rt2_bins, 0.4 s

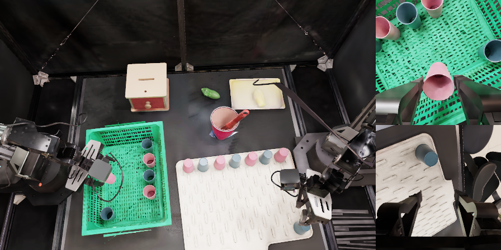R -189 -306 127, -35 29 -89, -89 21 41, 52. L -37 266 108, -7 -32 -95, -91 42 -7, 39. Camera -305 1 968, 45 0 -90, -5 -100 -2

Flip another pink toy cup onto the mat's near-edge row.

0 163 169 151 200 178 96 0 135 89 170 25 126 122 120
